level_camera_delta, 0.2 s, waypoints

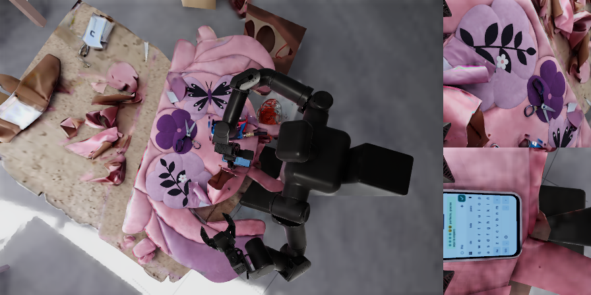R 80 1434 202, 26 96 -5, -24 2 -97, 90. L -50 1225 -107, -44 64 63, 84 2 55, 103. Camera 1536, 0 98 18, 100 0 0

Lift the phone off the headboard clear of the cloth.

R502503500500500500459 L500500500
